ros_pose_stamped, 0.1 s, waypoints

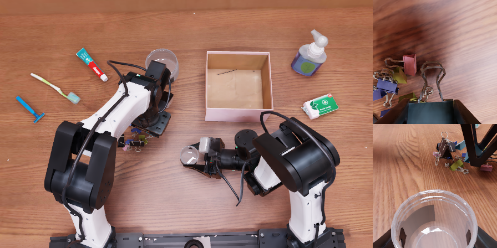R 235 21 31, 17 94 -30, 98 -18 -1, 50. L 316 130 44, -6 1 -100, -43 -90 1, 37. Camera 25 32 908, 33 0 -94, -3 -100 -1
right_pose: {position: {x: 0.2347, y: 0.0209, z: 0.0305}, orientation: {x: -0.622, y: -0.514, z: -0.450, w: 0.383}}
right_gripper: {position: 0.0503}
left_pose: {position: {x: 0.3158, y: 0.1299, z: 0.0436}, orientation: {x: -0.975, y: 0.219, z: 0.029, w: 0.001}}
left_gripper: {position: 0.0366}

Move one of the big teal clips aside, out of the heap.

right_pose: {position: {x: 0.2347, y: 0.0209, z: 0.0306}, orientation: {x: -0.622, y: -0.513, z: -0.451, w: 0.383}}
right_gripper: {position: 0.0445}
left_pose: {position: {x: 0.3147, y: 0.1310, z: 0.0660}, orientation: {x: -0.976, y: 0.217, z: 0.011, w: -0.001}}
left_gripper: {position: 0.0309}
